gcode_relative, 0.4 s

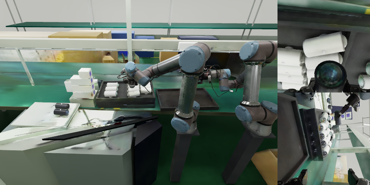R 425 170 167, 19 95 -26, 13 23 96, 75. L 289 711 165, 64 4 -77, -13 99 -5, 49. Camera -861 599 796, 85 4 -53, 5 -100 0

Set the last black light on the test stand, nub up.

T1 G91 G1 X0.1 Y-0.3 Z0.1
T2 G91 G1 X-60.4 Y101.0 Z-2.0 A0.5 B0.5 C13.8 S8.6
